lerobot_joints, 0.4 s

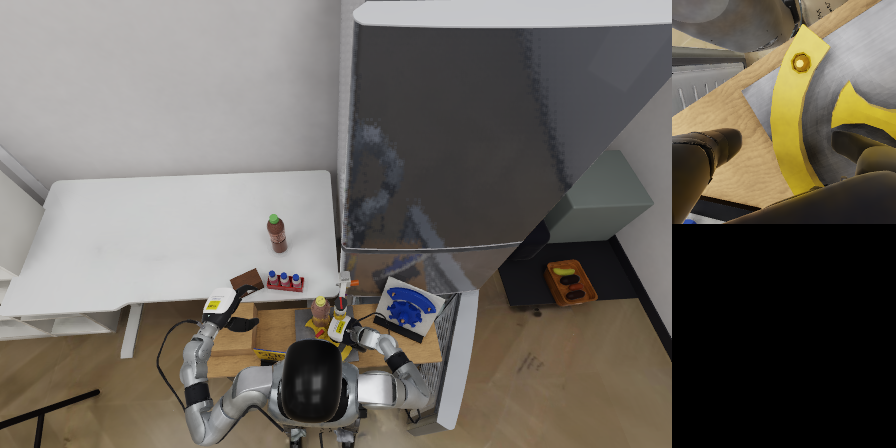R joints -1 -40 30 -11 -76 -35 32, 205 -99 -42, -13 -24 -96, 39 88 -27, 72, tips -18 80 195, -20 166 201, -18 100 111, -38 101 108, -57 105 101. L joints 33 37 31 -13 13 -27 -28, 262 217 147, 28 -69 -67, 95 13 27, 84, tips 10 74 198, 10 174 200, 12 102 112, 31 108 109, 50 113 101. Camera -126 -32 1278, 53 0 -85, 4 -100 2
{"right_j1.pos": -1.5, "right_j2.pos": -40.2, "right_j3.pos": 30.4, "right_j4.pos": -11.2, "right_j5.pos": -76.1, "right_j6.pos": -34.9, "right_j7.pos": 32.4, "right_grip.pos": 70, "right_thumb_x.pos": -17.8, "right_thumb_y.pos": 80.3, "right_thumb_z.pos": 195.0, "right_index_x.pos": -20.4, "right_index_y.pos": 166.3, "right_index_z.pos": 200.8, "right_middle_x.pos": -18.3, "right_middle_y.pos": 100.5, "right_middle_z.pos": 110.9, "right_ring_x.pos": -37.6, "right_ring_y.pos": 101.5, "right_ring_z.pos": 107.5, "right_little_x.pos": -56.9, "right_little_y.pos": 105.3, "right_little_z.pos": 101.5, "left_j1.pos": 33.1, "left_j2.pos": 37.2, "left_j3.pos": 31.4, "left_j4.pos": -13.1, "left_j5.pos": 13.0, "left_j6.pos": -27.2, "left_j7.pos": -28.2, "left_grip.pos": 82, "left_thumb_x.pos": 10.0, "left_thumb_y.pos": 73.8, "left_thumb_z.pos": 197.8, "left_index_x.pos": 9.7, "left_index_y.pos": 173.7, "left_index_z.pos": 200.2, "left_middle_x.pos": 12.3, "left_middle_y.pos": 102.1, "left_middle_z.pos": 112.1, "left_ring_x.pos": 31.4, "left_ring_y.pos": 107.9, "left_ring_z.pos": 109.2, "left_little_x.pos": 49.6, "left_little_y.pos": 113.3, "left_little_z.pos": 101.3}

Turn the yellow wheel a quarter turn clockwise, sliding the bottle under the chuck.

{"right_j1.pos": -1.7, "right_j2.pos": -40.1, "right_j3.pos": 30.7, "right_j4.pos": -11.3, "right_j5.pos": -76.4, "right_j6.pos": -34.8, "right_j7.pos": 32.2, "right_grip.pos": 78, "right_thumb_x.pos": -17.8, "right_thumb_y.pos": 80.5, "right_thumb_z.pos": 195.0, "right_index_x.pos": -20.4, "right_index_y.pos": 166.1, "right_index_z.pos": 200.8, "right_middle_x.pos": -18.3, "right_middle_y.pos": 100.5, "right_middle_z.pos": 111.0, "right_ring_x.pos": -37.6, "right_ring_y.pos": 101.5, "right_ring_z.pos": 107.5, "right_little_x.pos": -56.8, "right_little_y.pos": 105.4, "right_little_z.pos": 101.3, "left_j1.pos": 33.1, "left_j2.pos": 37.2, "left_j3.pos": 31.4, "left_j4.pos": -13.0, "left_j5.pos": 13.0, "left_j6.pos": -27.2, "left_j7.pos": -28.2, "left_grip.pos": 89, "left_thumb_x.pos": 10.1, "left_thumb_y.pos": 74.4, "left_thumb_z.pos": 197.8, "left_index_x.pos": 9.7, "left_index_y.pos": 173.1, "left_index_z.pos": 200.2, "left_middle_x.pos": 12.3, "left_middle_y.pos": 102.1, "left_middle_z.pos": 112.1, "left_ring_x.pos": 31.4, "left_ring_y.pos": 108.0, "left_ring_z.pos": 109.2, "left_little_x.pos": 49.6, "left_little_y.pos": 113.3, "left_little_z.pos": 101.2}
